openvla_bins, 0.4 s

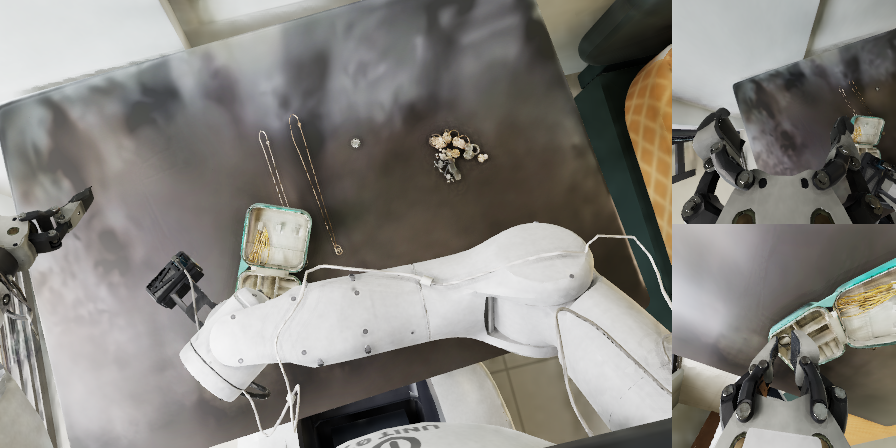R -137 131 876, -15 2 99, 66 -74 12, 16. L -356 -44 716, 7 -72 69, 100 6 -3, 120. Camera 931, 0 -16 -99

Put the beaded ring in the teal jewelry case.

130 122 112 128 128 128 58 128 128 128 128 128 128 255
